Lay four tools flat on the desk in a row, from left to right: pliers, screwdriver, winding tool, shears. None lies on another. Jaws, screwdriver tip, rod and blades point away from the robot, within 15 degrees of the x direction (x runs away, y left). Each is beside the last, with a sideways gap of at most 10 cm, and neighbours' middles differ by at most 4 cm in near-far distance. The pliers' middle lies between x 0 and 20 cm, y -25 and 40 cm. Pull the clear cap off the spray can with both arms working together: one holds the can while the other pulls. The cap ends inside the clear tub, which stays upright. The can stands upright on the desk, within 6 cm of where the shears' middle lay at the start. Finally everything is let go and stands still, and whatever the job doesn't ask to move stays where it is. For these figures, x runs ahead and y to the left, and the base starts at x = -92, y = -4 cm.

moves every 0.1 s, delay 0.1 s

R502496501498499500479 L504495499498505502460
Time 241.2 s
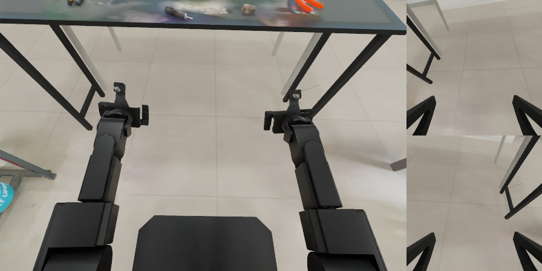C561 R574630344508555583599488499099e581605228 L439627348489553584599515503099e434605230

R504492502497499500479 L508491497496509504460
R509482505497498499489 L509480497496513507465
R514473509496498498500 L512475497495516507485
R518468511496498498500 L514474497495517507500
R516468512496497499500 L514471499497516508500
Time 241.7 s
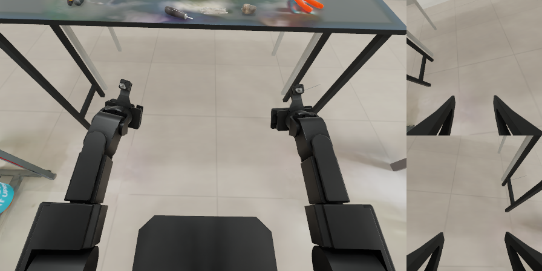C561 R576627344505565576599489503077e584604231 L444624345501562579596522482049e427602231

R516469510495497498500 L515469501497516508500
R517470509495498498500 L516471500496517507500
R516469510495498499500 L514471500496517507500
R516470510495497499500 L512472499496517508500
R517470510495497498500 L514473499496517508500
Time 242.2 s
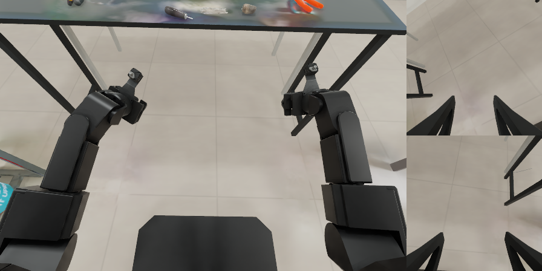C561 R581616347501576565599490510077e591599240 L452614342515571569583528452049e417597239

R518472509494498498500 L514473499496516508500
R517473509494498498500 L514473499496516508500
R517474510494498498500 L514474499496517508500
R517476509493498499500 L513475499496517508500
R518479508493498499500 L512476499496516508500
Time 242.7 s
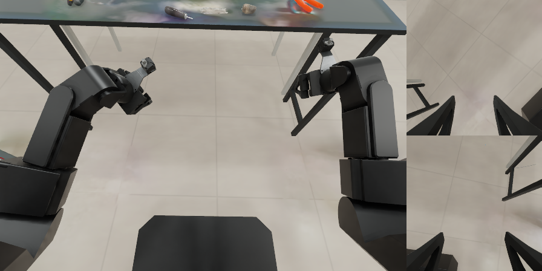C561 R587603351499584555598490517077e598592251 L461604340525581554561531427049e410589251

R518479508493498499500e525474520 L512477498495516508500
R518479508492498498500e528470520 L511479498495516508500e480465534
R521479507491498495500 L510480499495515508500e478459535
R515480508492498499500 L503483499494515511500
R517482507491498497500 L508483499494515509500
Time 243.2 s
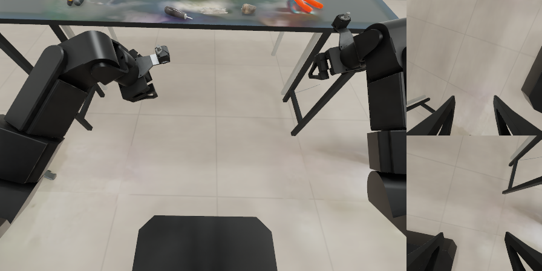C561 R592592354495590542597495523077e610578261 L469592337529588538532528410049e404575266

R523482506490498495500e544435516 L511483499493515509500e493458535
R523480506491498495500e534437516 L513482500493515508500e490445538
R522481506491498495500 L504481502495515511500
R520483505491498497500 L503483501495514510500
R519483506491499497500 L508485499493514510500e504444531
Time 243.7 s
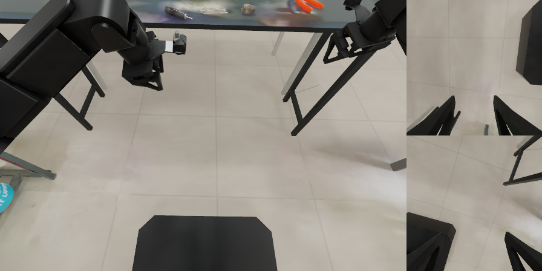C561 R597581357494596527595497530077e626551270 L477583334526595519500520402049e402553283

R523482505491500496500e509444513 L507483500494514510500e508440530
R524481506491500496500 L504480503495514510500
R523484505493500496500 L507483501494514509500
R519488504494500498500 L512485501494515509500e525449525
R516493501494501498500e498469507 L513485501496513507500e525454521
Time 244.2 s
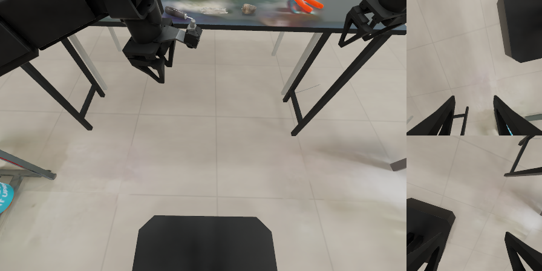C561 R602572359494599512593501536077e628527277 L483574330514599499467503406049e408528296

R517494502496502497500e498474505 L507486505498508507500
R514496501498501498500 L503494503498503503500
R510500500 L502500504
R507502499 L500500503e503494501
R505502498 L500500503e502494501
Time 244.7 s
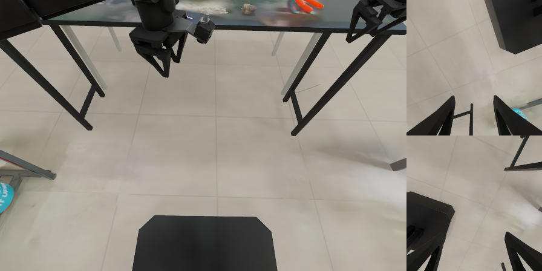C561 R605569360497600508593500536077e627520279 L485571330510599495460500409049e414518301

R504502499 L497499505
R504501499 L500498503
R503501499 L501498501
R502501499 L501498501
hold
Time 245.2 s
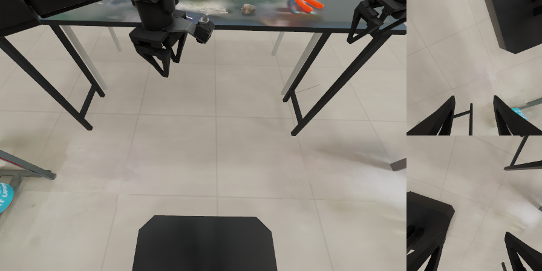C561 R606570360497600508594500535077e627520279 L485571330509600496460500408049e414517301

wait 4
B505500499
B510501499
B515501500
B519502500
B520502500
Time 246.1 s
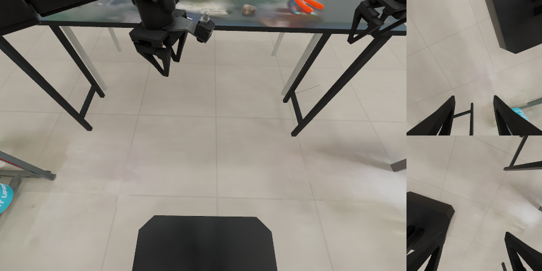C561 R603572364497600508594500535077e624521283 L482572334509600496460500408049e411518305

B520503500
B520503500
B520503500
B520503500
B521503500
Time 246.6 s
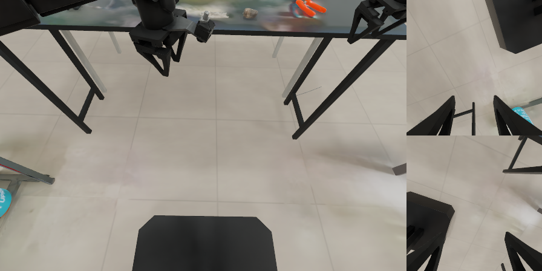C561 R604571364497600508594500534077e624520283 L482571336509600496459500409049e411517307

B521503500
B521503500
B521503500
B520503500
B520503500
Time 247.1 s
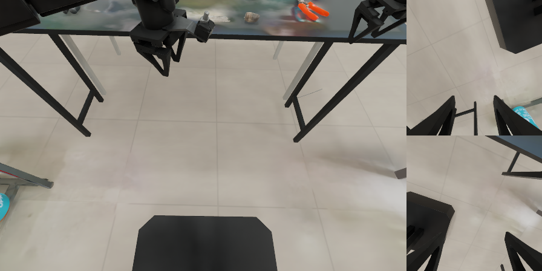C560 R605572364497600508594500535077e626522283 L483572335509600496460500408049e413518305

B520503500
B520503500
B520503500
B521503500
B521503500
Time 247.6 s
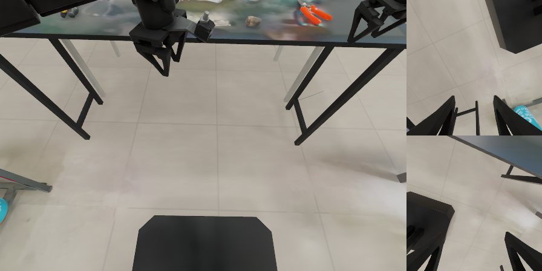C560 R606570364497600508594500535077e626519283 L484570335509600496460500408049e413516305

B521503500
B521503500
B520502500
B520502500
B520502500
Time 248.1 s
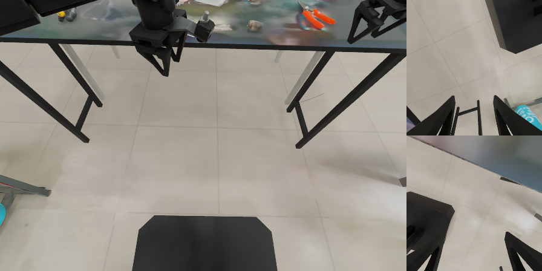C561 R607568363497600508594500534077e627518282 L485569335509600496459500409049e414515306

B520503500
B520503500
B520503499
B521503500
B521503500
